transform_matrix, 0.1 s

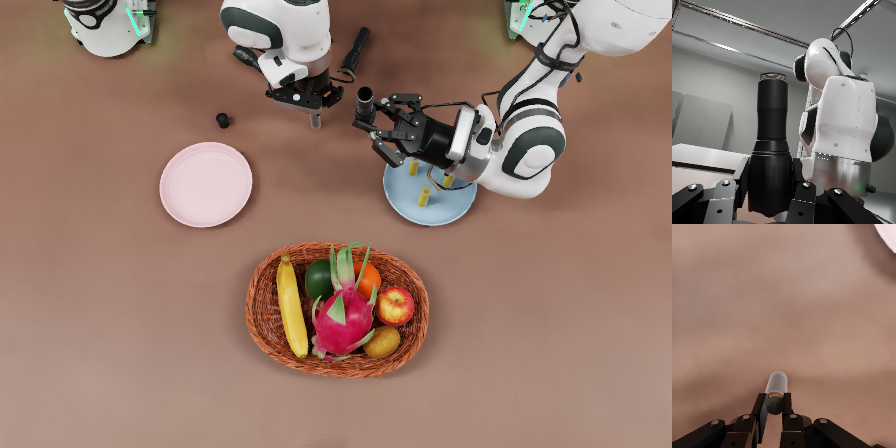R 250 -31 72, 0 0 -100, -25 -97 0, 17. L 386 67 274, -22 -91 35, -94 30 16, 38. Camera 856 33 1050, -33 -2 -94, 0 100 -2
right matrix: 0.969 -0.247 0.001 0.250 -0.247 -0.969 -0.002 -0.031 0.002 0.002 -1.000 0.072; gripper: 0.017
left matrix: 0.254 -0.941 -0.224 0.386 0.296 0.297 -0.908 0.067 0.921 0.164 0.354 0.274; gripper: 0.038

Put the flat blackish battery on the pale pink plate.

right matrix: 0.969 -0.246 -0.001 0.250 -0.246 -0.969 -0.001 -0.032 -0.001 0.001 -1.000 0.082; gripper: 0.000
left matrix: 0.254 -0.940 -0.225 0.386 0.296 0.298 -0.907 0.067 0.921 0.164 0.354 0.274; gripper: 0.000
